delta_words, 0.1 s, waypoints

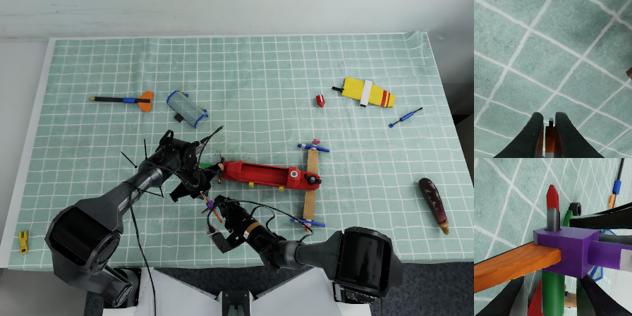R -42 860 195, -60 48 64, -30 -88 37, 29. L -91 858 221, 18 97 -18, 83 -5 55, 6. Camera 928, 0 93 36, 100 0 0

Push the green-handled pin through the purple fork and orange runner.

R right 1 up 1 away 1 tipaway 0 open 1 L up 1 near 1 tipaway 0 close 6
